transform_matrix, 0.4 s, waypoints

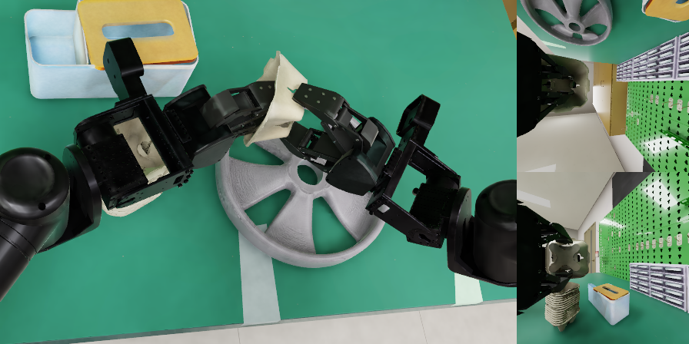R 517 -110 263, 59 80 0, 0 0 -100, 62. L 526 -90 264, 40 -91 3, 0 3 100, 25. Camera 149 203 887, 39 -35 -85, -13 -93 33
right matrix: 0.804 0.000 0.595 0.517 -0.595 -0.001 0.804 -0.110 0.001 -1.000 -0.001 0.263; gripper: 0.062
left matrix: 0.915 -0.002 0.403 0.526 0.403 0.027 -0.915 -0.090 -0.009 1.000 0.026 0.264; gripper: 0.025

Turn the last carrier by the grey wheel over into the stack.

right matrix: 0.803 -0.002 0.595 0.507 -0.595 0.007 0.803 -0.130 -0.006 -1.000 0.005 0.256; gripper: 0.104
left matrix: 0.925 -0.057 0.376 0.532 0.374 -0.042 -0.926 -0.071 0.069 0.997 -0.017 0.260; gripper: 0.043
